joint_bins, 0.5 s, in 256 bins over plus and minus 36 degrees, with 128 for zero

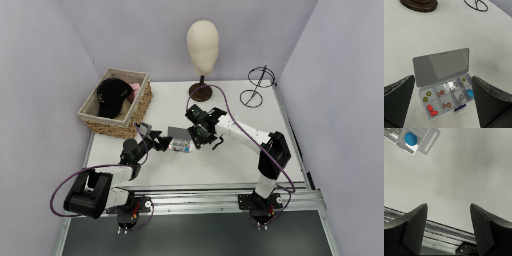R joints 46 101 87 -62 6 21, 247 -50 119, 24 11 -97, 43 -90 0, 58. L joints -16 73 10 60 24 -15, 301 139 124, 77 -63 -5, -60 -75 27, 77. Camera -170 16 945, 53 -1 -85, -3 -100 0

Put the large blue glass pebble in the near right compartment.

done
